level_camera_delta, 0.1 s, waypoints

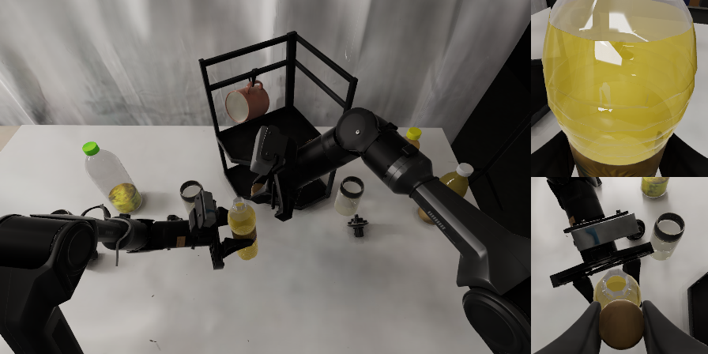R -24 456 326, -69 72 7, 10 0 99, 30. L -65 610 326, 92 33 21, 22 -1 -97, 57. Camera 717, -2 79 62, 100 3 0

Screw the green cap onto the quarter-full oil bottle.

R456508501499501493498 L500500500501500500460
